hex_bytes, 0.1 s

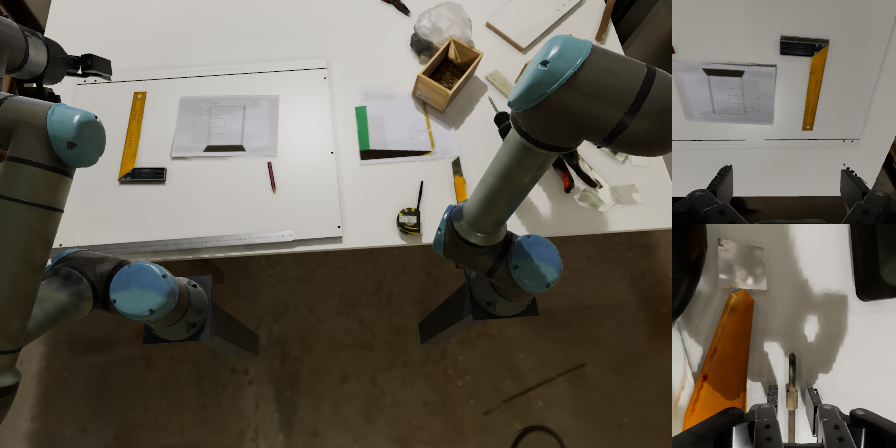R 497 1101 701, 0 100 0, -96 0 -28, 26. L -479 686 565, -3 88 48, -100 0 -6, 88. Camera 1115, 0 93 36, 100 0 0

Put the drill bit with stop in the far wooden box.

7FF8007FC800800800BBE800800800800800800000
